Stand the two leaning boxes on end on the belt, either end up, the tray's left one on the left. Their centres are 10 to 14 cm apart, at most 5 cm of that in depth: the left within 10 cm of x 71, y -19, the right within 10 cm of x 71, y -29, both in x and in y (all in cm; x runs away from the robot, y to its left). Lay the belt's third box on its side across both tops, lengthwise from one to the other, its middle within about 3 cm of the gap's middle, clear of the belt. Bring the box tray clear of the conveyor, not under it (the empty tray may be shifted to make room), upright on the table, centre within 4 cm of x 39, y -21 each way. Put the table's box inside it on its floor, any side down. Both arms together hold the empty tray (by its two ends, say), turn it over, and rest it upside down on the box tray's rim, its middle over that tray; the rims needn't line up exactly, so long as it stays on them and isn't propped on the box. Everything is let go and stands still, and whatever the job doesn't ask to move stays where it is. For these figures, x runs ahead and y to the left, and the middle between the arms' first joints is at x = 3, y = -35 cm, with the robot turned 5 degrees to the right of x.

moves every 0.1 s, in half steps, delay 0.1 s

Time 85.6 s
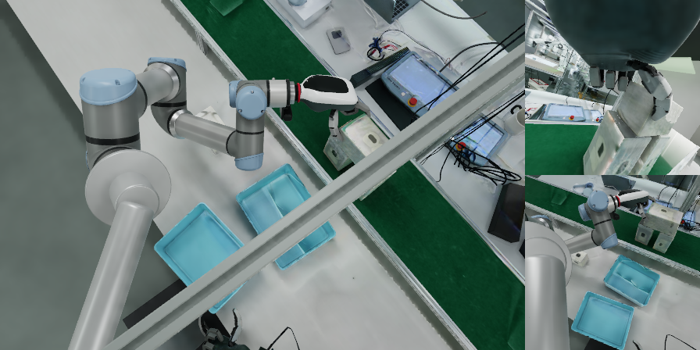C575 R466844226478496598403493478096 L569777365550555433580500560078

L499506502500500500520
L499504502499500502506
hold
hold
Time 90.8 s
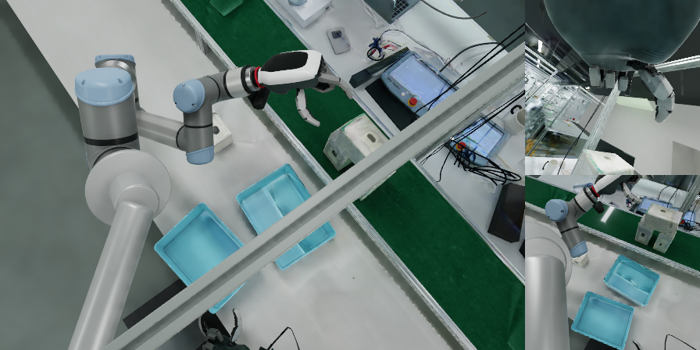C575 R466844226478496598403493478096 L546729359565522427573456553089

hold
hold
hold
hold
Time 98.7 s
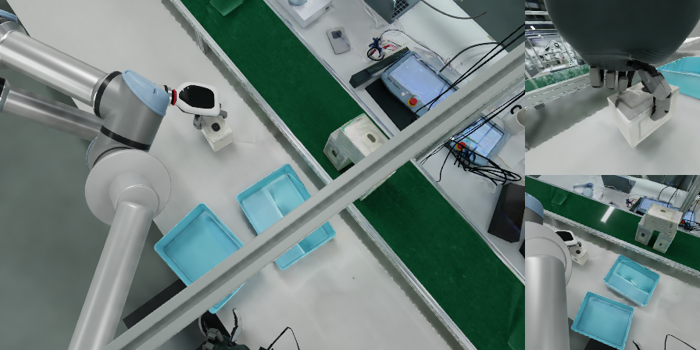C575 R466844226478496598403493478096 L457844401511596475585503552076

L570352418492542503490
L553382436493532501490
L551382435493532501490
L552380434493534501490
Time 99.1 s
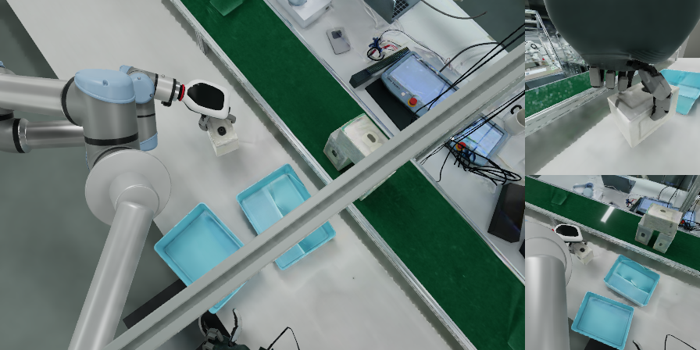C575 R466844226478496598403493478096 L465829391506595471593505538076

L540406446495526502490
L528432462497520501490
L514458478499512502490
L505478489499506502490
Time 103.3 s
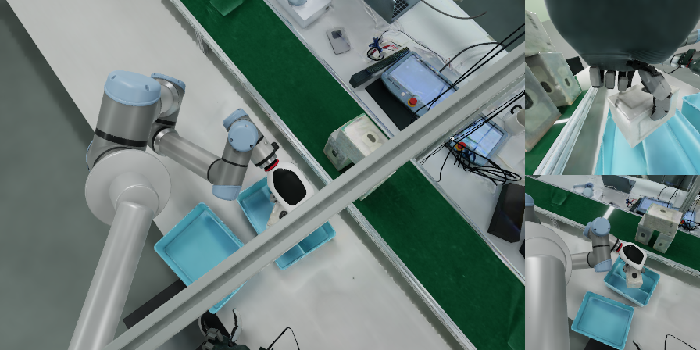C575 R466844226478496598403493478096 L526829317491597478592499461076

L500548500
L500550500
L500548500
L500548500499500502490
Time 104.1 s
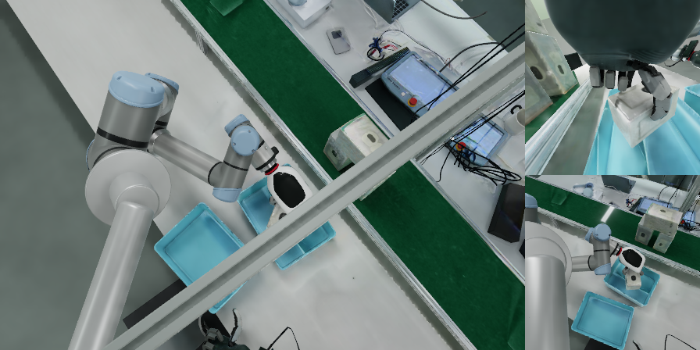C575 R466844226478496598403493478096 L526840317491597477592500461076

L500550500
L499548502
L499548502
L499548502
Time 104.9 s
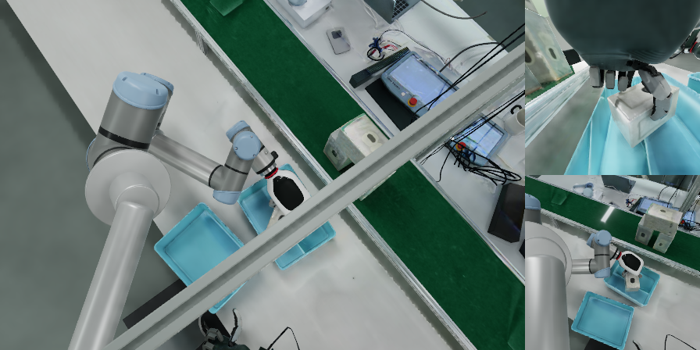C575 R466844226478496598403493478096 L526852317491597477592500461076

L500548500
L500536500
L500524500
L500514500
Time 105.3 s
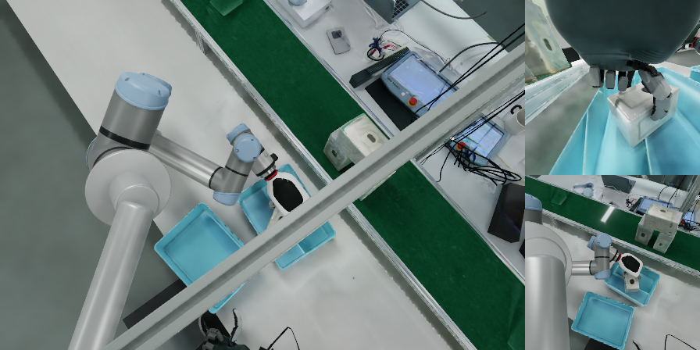C575 R466844226478496598403493478096 L526857317491597477592500461076

L500508500
L500504500499502502526
L500500500499502502526
L498498499499502502520
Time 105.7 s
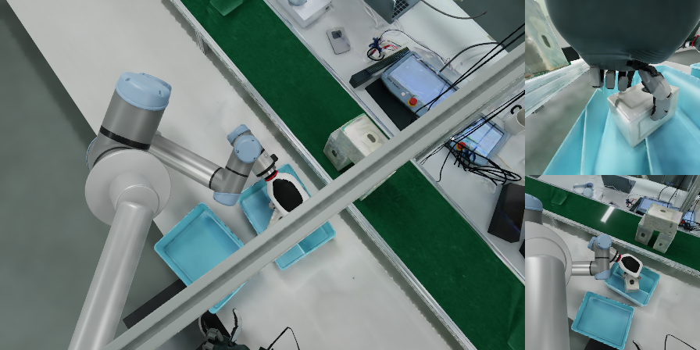C575 R466844226478496598403493478096 L526859317490597477592500461081

L500496500500500500506
L502494501
L501496503
L502496501
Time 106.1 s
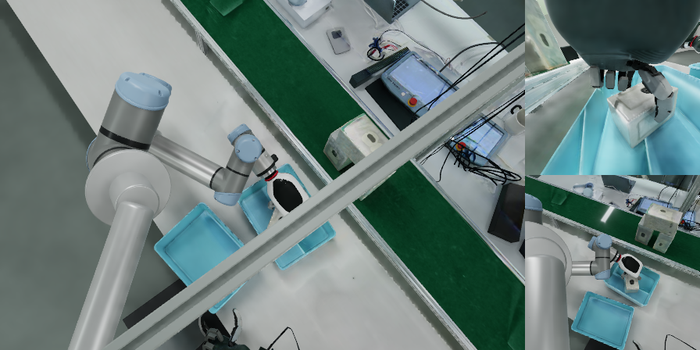C575 R466844226478496598403493478096 L525859317490597477592500460088

L502494501
L503492499
L503490499
L503490499
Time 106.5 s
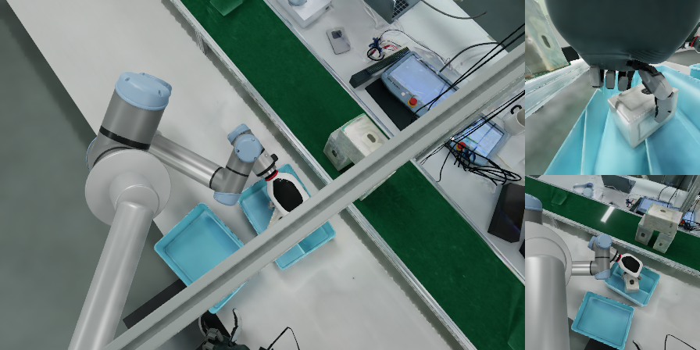C575 R466844226478496598403493478096 L526858317490597477592500461088

L503490499
L500490500
L498490499
L498490499
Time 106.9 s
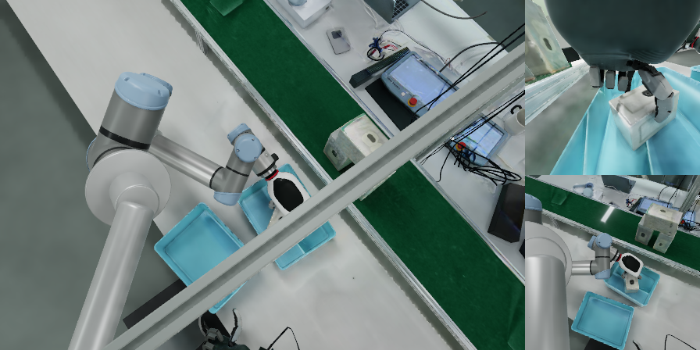C575 R466844226478496598403493478096 L526857317491597477592500461088

L498490499
L498488499
L499488497
L499488497
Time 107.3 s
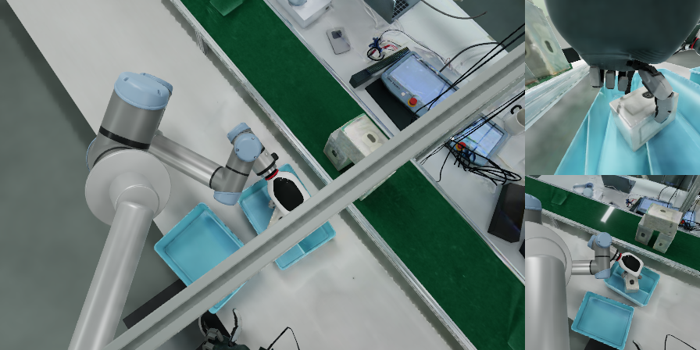C575 R466844226478496598403493478096 L526855317491597478592500461088

L499490497
L498490499
L498490499
L498490499
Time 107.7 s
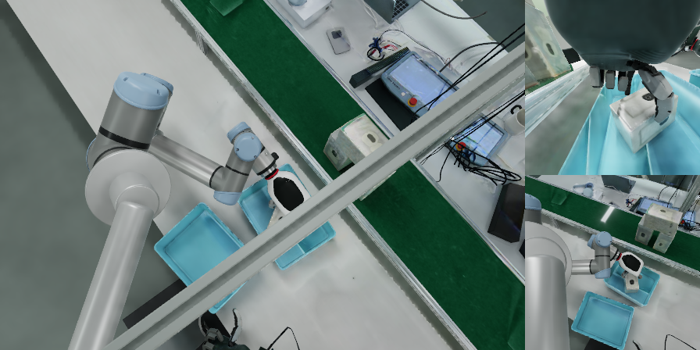C575 R466844226478496598403493478096 L526854317491597478592500461088

L498486499
L498484499
L498472499
L498462499
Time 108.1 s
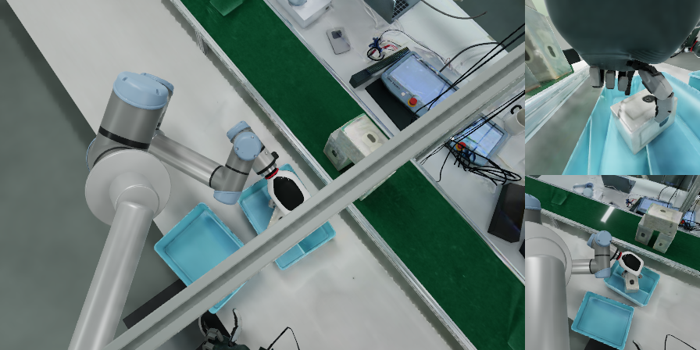C575 R466844226478496598403493478096 L526852317491597478592500461088

L498444499
L499428497
L470402504492498503500
L439382508484492506500
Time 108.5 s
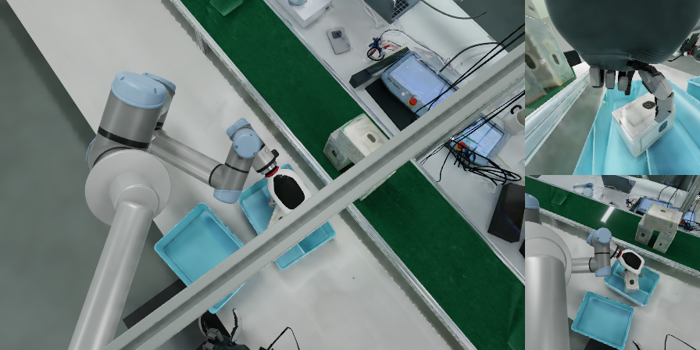C575 R466844226478496598403493478096 L526846317491597477592500461088

L411364512477488507500
L390354514472486509500
L409388512477488507500
L406384510475488506500
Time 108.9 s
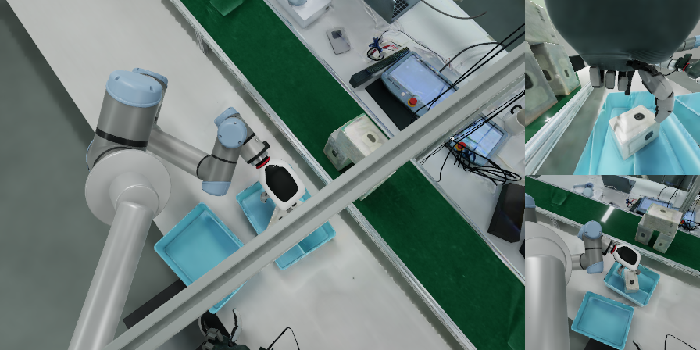C575 R466844226478496598403493478096 L517830319489595469594499465088

L403380511475488506500
L391368512473486507500
L383356515470484508500
L407388511477488507500
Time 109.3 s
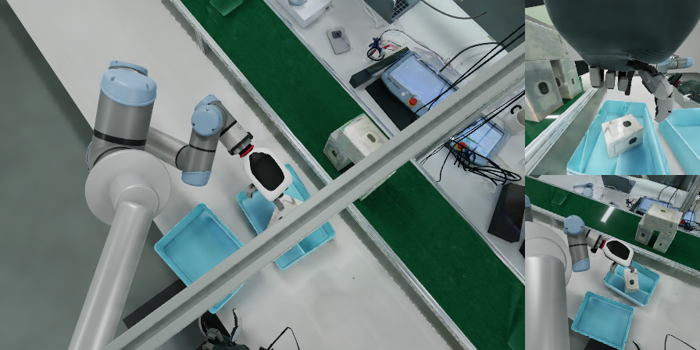C575 R466844226478496598403493478096 L506816320489590459596498471088

L405384512475488506500
L401380510474488508500
L422406508480490506500
L443432505487494505500
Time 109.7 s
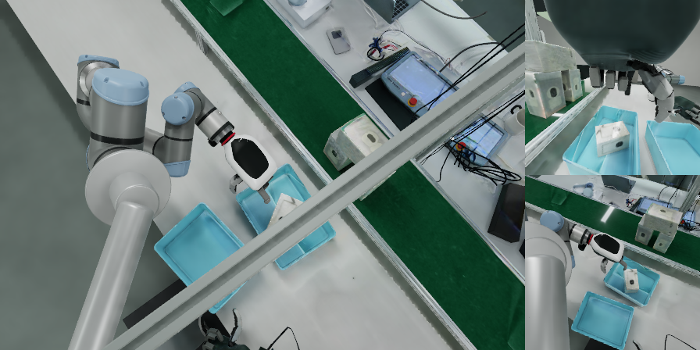C575 R466844226478496598403493478096 L494801322489585449597498476088

L466462502492496503500
L482482501
L491492500
L496498500
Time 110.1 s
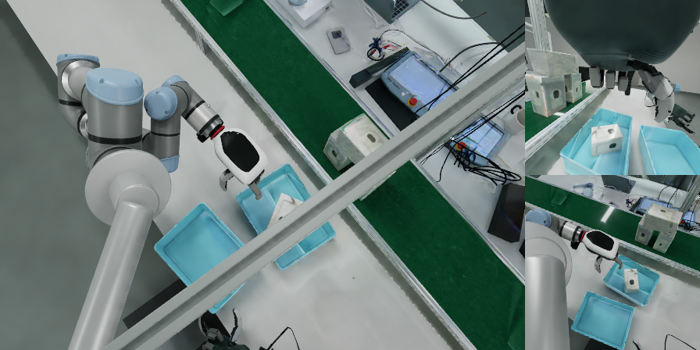C575 R466844226478496598403493478096 L489794322489583445598498479088

hold
hold
hold
hold
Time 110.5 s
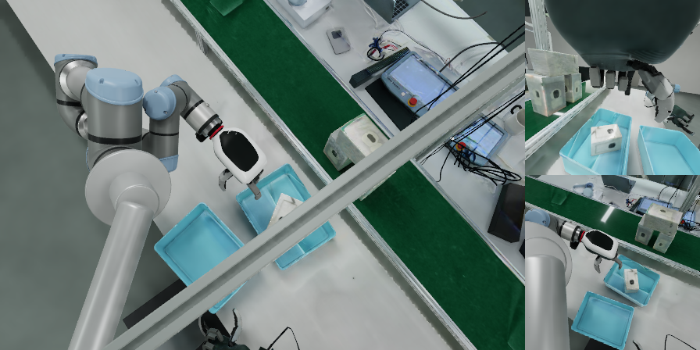C575 R466844226478496598403493478096 L488794322489582445598499479088

hold
L503506499
L509514495496500500500
L516526490491500500500
L524544485487498501500
L528564477479496502500
L528584473475494502500
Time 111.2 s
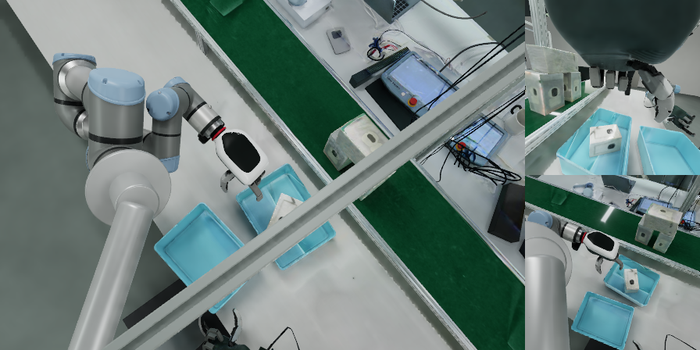C575 R466844226478496598403493478096 L490797321489581442598498479088

L521604468472492505500
L508620464467490505500
L490634463464488508500
L465644465462486511500
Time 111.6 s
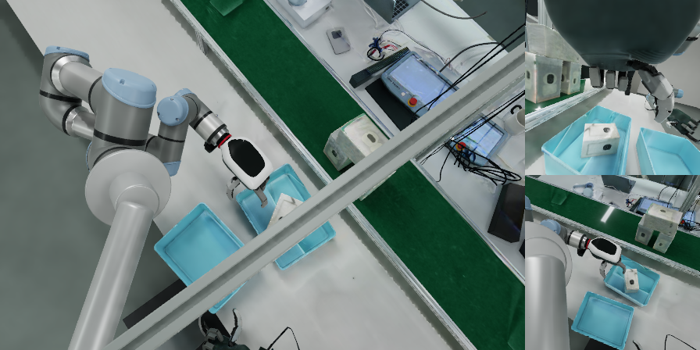C575 R466844226478496598403493478096 L493808318490574433598497482089

L441648471461486513500
L412646480460484515500
L389638494461484518500
L369626509462482520500
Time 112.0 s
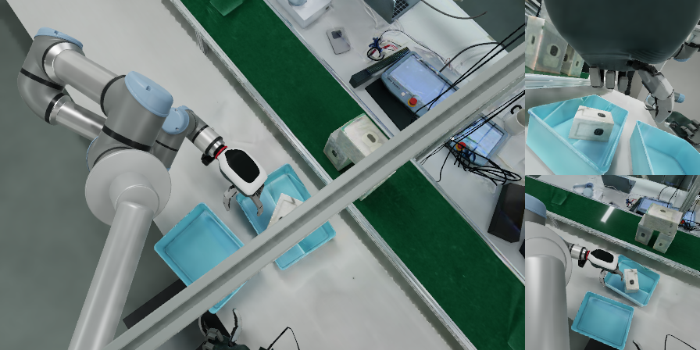C575 R466844226478496598403493478096 L488826314491561422599499488089

L357608525464482521500
L350590540468482523500
L353570554470482524500
L361552565474484523500
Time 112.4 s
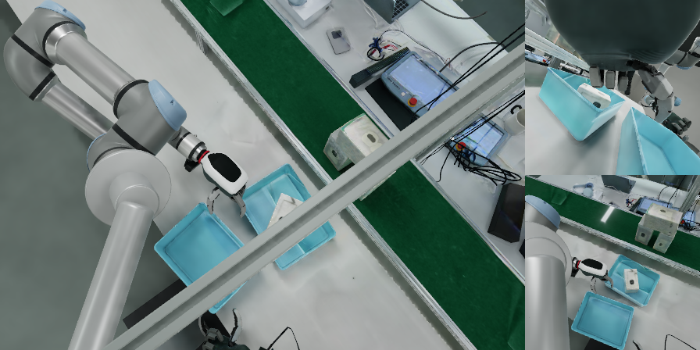C575 R466844226478496598403493478096 L471840315492548413600506494089

L377536569479486523500
L394524569482488520500
L417514561486490516500
L441508548491492511500
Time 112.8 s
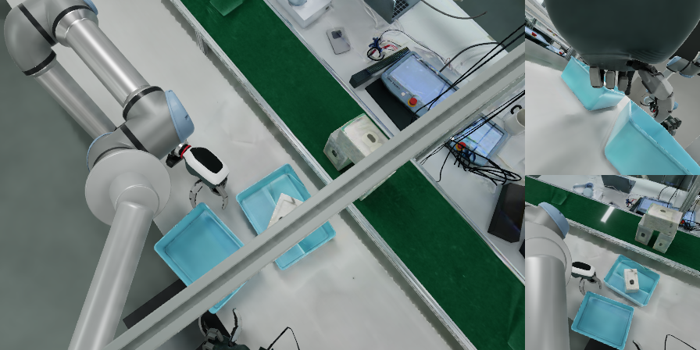C575 R466844226478496598403493478096 L456845323494539408599515499089

L463504534494494508500
L478502521496496505500
L489500510
L495500506
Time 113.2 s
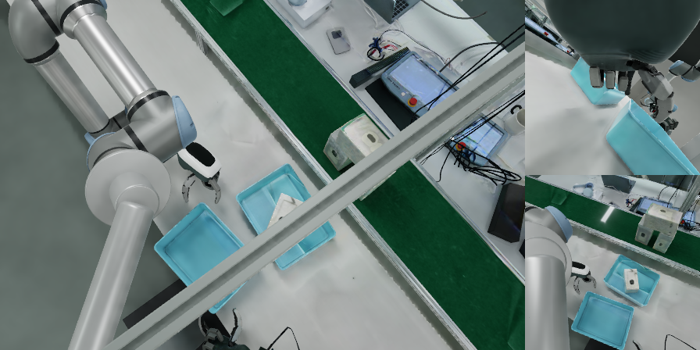C575 R466844226478496598403493478096 L451846327495535407598519501089

hold
hold
hold
hold
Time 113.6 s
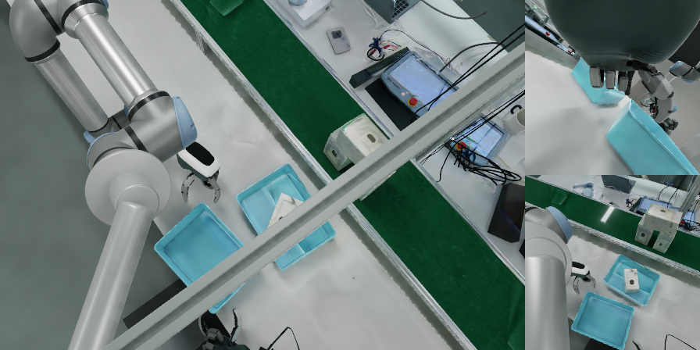C575 R466844226478496598403493478096 L450846328495535406598519502089

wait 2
R499512502 L500512496
R498522505 L501524494
R497532507 L500536491
R498538510 L500542489
R498538510 L500542489
R498540510 L500544489
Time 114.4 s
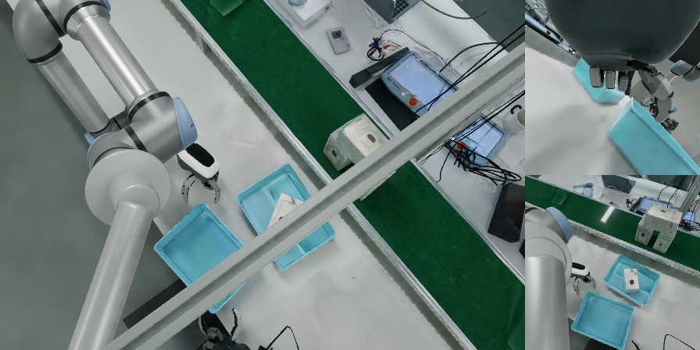C575 R466847227478496598403493478096 L450849327495535406598519502089

R498542510 L500546489
R497544512 L500548489
R497544512 L500550489
R497542512 L502546490
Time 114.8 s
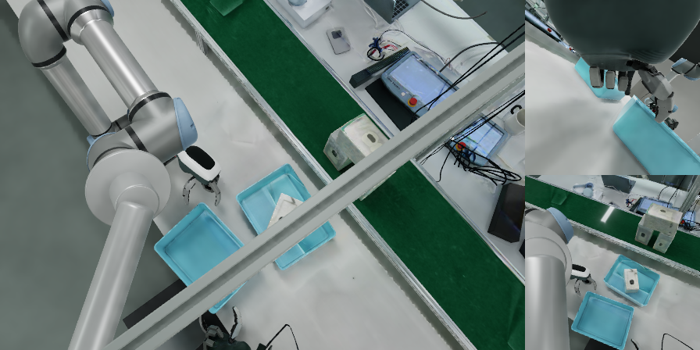C575 R465852228478496598403493478096 L450855326495535406598519502089

R496536518 L501542483
R496530524 L502540477
R495526531 L500538471
R493522534 L500536467
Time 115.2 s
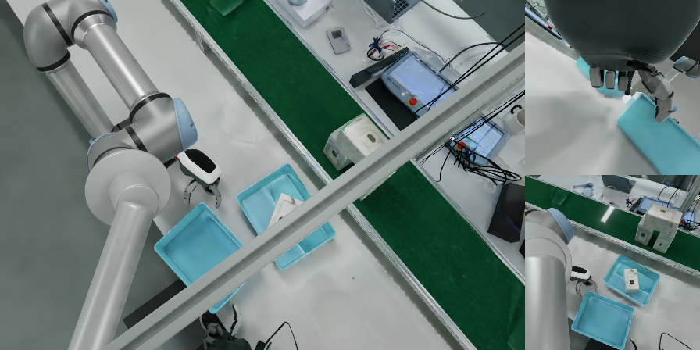C575 R465857230478496598403493478096 L450860325495535406598519502089

R492522536 L499536464
R495518531 L499530469
R496512523 L500522476
R498508514 L500514485
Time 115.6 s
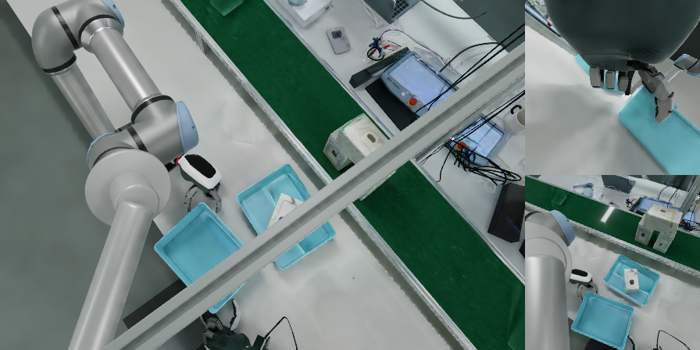C575 R464859233478496598403493478096 L450864321495535406598519502089

R499504508 L502508490
R500502504 L501504494
L502502496
hold
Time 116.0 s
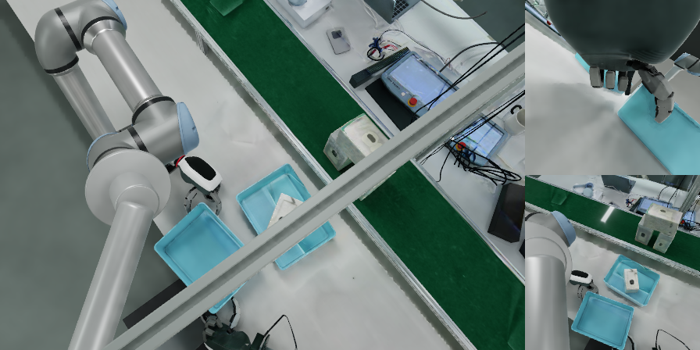C575 R464860235478496598403493478096 L449865320495535406598519502089

R502500501500500500460 L501502498500502500460
R500500500500500500460 L501500498500502500460
R500500500500500500471 L500500500500502500469
R502498501500500500480 L500498500500500500478
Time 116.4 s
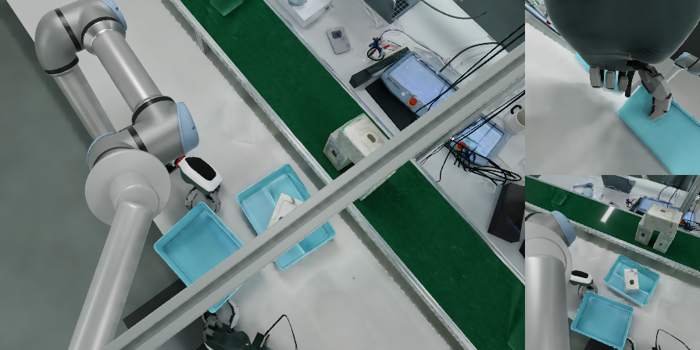C575 R464860235478496598403493478069 L450866320495535406598519502070

R502498501500500500480 L500498500500500500478
R502498501500500500480 L500498500500500500478
R500490500 L500490500
R500482500 L500482500
R500468500 L500468500
R499456502 L500454500
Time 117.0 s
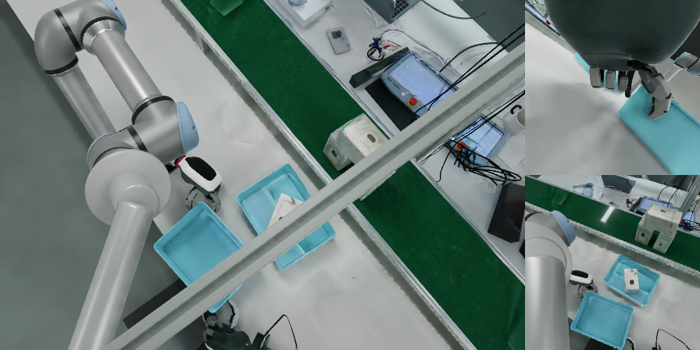C575 R464860235478497597403493478068 L450865320495535407598519502070

R501458503502500496490 L504452502502500496490
R501462503504502495490 L506452501502502495490
R503468503505502494490 L510454502504502491490
R503474503506502492490 L510460502504502491490
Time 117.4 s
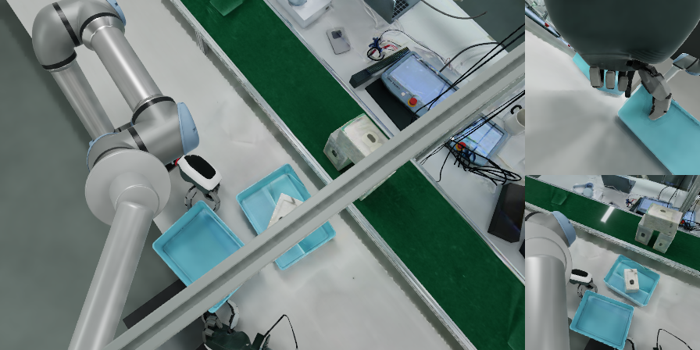C575 R464855235478497597403494478066 L450861320495536407598519502069

R503478503506502492490 L510462502504502491490
R503480503506502492490 L511466500504502491490
R503482503505502494490 L511468500503502493490
R502484501505502494490 L509470500503502493490
